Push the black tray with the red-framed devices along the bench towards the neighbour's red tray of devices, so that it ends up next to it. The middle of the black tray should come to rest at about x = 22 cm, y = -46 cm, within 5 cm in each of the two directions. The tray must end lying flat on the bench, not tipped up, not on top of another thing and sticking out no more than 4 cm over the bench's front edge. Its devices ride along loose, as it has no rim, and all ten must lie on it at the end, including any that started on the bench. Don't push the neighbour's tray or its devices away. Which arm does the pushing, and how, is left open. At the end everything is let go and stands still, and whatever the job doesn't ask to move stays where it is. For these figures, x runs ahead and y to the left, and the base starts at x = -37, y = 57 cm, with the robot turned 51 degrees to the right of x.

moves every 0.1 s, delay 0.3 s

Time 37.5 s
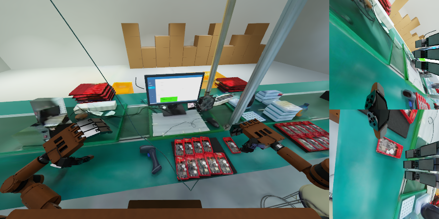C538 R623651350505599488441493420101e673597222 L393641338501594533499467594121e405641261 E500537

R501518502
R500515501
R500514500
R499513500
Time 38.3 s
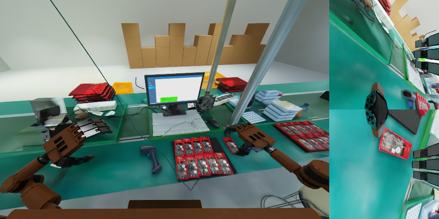C538 R623663351505599486442491419109e668607222 L393641338501594533499467594121e405641261 E500537

R500501500
R500502500
R500502500
R500503500
R500503500
R500503500
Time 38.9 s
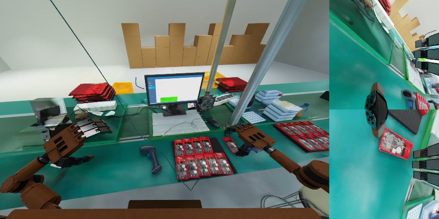C538 R623663351505599486442491419109e667607222 L393641338501594533499467594121e405641261 E500537

R500502500
R500502500
R500500500
hold
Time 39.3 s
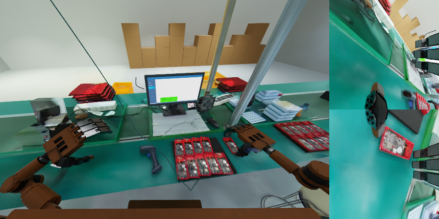C538 R623664351505599486442491419109e667609221 L393641338501594533499467594121e405641261 E500537

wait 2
R500501500500500500475
R500501500500500500475
R500501500
R500501500
